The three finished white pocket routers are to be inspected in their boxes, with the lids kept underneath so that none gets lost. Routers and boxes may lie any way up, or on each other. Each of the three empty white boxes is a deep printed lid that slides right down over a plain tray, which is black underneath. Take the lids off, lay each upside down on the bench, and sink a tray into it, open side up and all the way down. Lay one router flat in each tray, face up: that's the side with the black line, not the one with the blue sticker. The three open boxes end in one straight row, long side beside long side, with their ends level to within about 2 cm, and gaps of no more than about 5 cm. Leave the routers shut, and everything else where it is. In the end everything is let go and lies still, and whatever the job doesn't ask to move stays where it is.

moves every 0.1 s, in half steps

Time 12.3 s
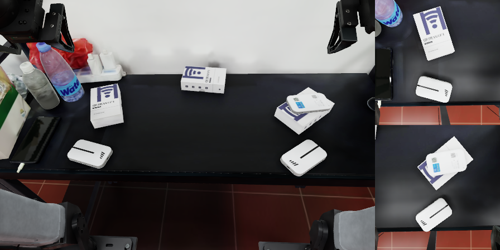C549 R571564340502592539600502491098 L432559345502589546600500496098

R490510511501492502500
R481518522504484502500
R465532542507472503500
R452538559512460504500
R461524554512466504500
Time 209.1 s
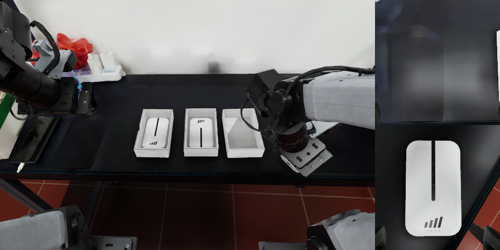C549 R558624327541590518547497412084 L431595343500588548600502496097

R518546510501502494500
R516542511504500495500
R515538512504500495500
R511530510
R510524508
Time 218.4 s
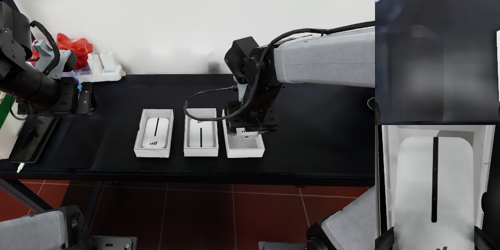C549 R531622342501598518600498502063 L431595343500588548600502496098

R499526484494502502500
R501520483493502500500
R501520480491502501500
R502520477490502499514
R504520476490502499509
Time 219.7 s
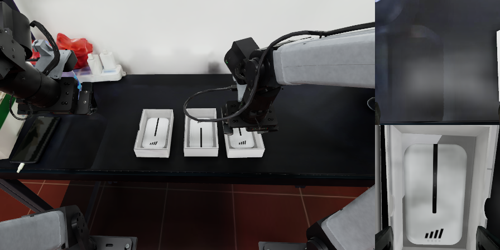C549 R530622343500598519600499502072 L431595343500588548600502496098

R519448485
R543444477501502497526
R567452464502502496526
R570470457498502494514
R576480456498500494500
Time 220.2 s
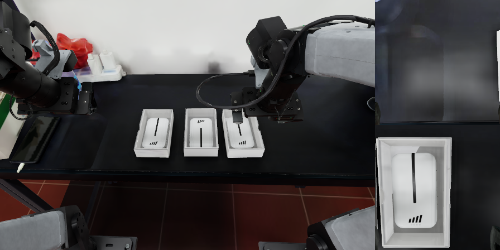C549 R538611343501596526600500499097 L431595343500588548600502496098

R577484460501498494500
R585480462505498497500
R555486467
R550484470503494498500
R553486471504494500500
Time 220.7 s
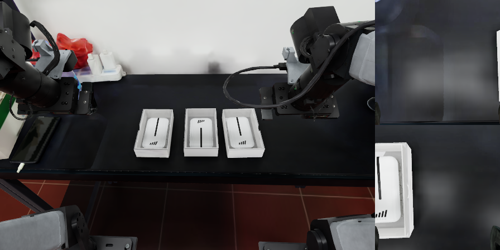C549 R553605341504594534600498496097 L431595343500588548600502496098

R569484470506496501500
R552486474
R552476481507492500500
R561464487512492500500
R556464490513494501500
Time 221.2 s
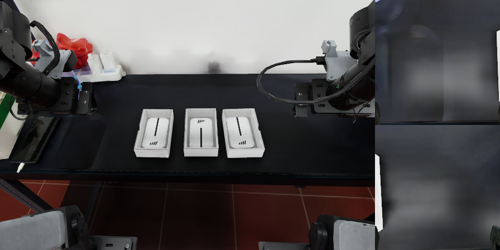C549 R569600338507591541599497490097 L431595343500588548600502496098

R532470494510492501500
R505484497505490504500
R497492495500492504500
R497494495500494504500
R492494495500496504500
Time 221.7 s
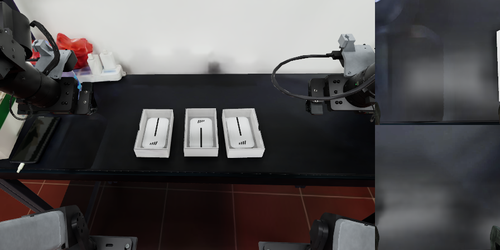C549 R572597338506589545600497492097 L431595343500588548600502496098

R492496495
R492496495
R492496495
R492496495
R492496495
R494496494
R494496494
R495496496
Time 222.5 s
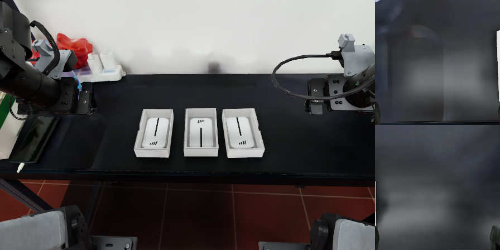C549 R572597338505589544600498493097 L431595343500588548600502496098

R498498497
R498496497
R499496498
R499496498
R499496498
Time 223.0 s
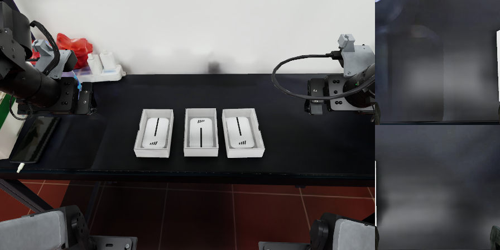C549 R572597338504590544600499493097 L431595343500588548600502496098

R499496498
R499498498
hold
hold
hold
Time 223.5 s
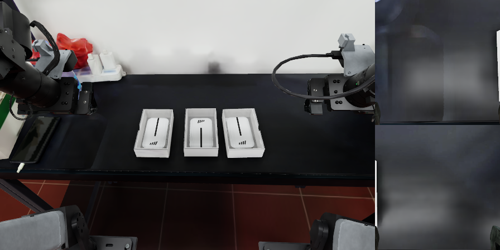C549 R572597338504589545600499493097 L431595343500588548600502496098

hold
hold
hold
